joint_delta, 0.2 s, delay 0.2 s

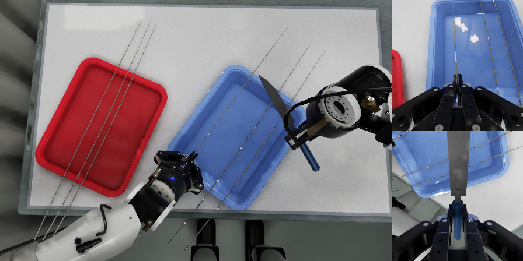R joints -80 -24 90 -91 -8 30 77, 373 -86 222, -15 8 -98, 56 -81 -16, 15. L joints -26 44 -69 -110 -45 23 -37, 338 129 88, 51 -38 -77, -61 -79 -1, 5. Camera 290 113 837, 15 1 -99, 2 -100 -1

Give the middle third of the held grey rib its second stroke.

R456504535442466603478485 L538475493585491480588498
